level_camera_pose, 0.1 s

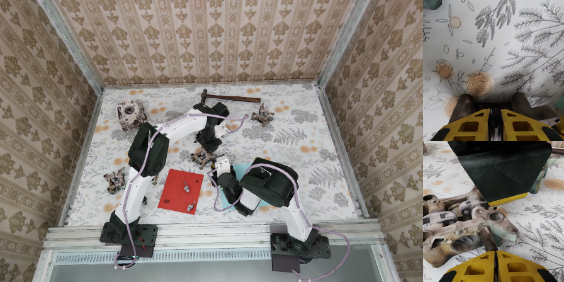R -6 914 445, -37 31 88, 92 1 38, 0. L -31 899 512, 3 100 2, 65 -1 -76, 6. Camera 946, -2 85 52, 100 3 0
R499728361463531588592501538000 L492725378503600502565499424006

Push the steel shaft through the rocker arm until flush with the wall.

R498729363464532588592501538000 L492725378503600502565499424000
